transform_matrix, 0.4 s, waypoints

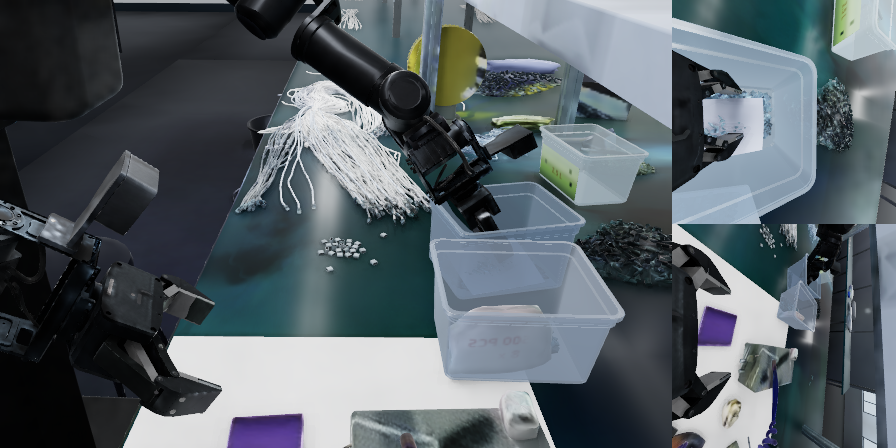R 251 -323 168, 77 23 -59, 27 -96 -2, 107. L 600 111 43, 52 10 -85, 24 -97 3, 63. Camera 366 -705 507, -3 88 -46, 100 4 0
right matrix: 0.577 0.270 0.770 0.251 0.143 -0.962 0.231 -0.323 0.804 -0.023 -0.594 0.168; gripper: 0.107
left matrix: 0.822 0.241 0.516 0.600 0.223 -0.970 0.097 0.111 0.524 0.035 -0.851 0.043; gripper: 0.063

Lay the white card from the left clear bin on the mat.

left matrix: 0.822 0.241 0.516 0.600 0.224 -0.970 0.096 0.107 0.523 0.037 -0.851 0.037; gripper: 0.064
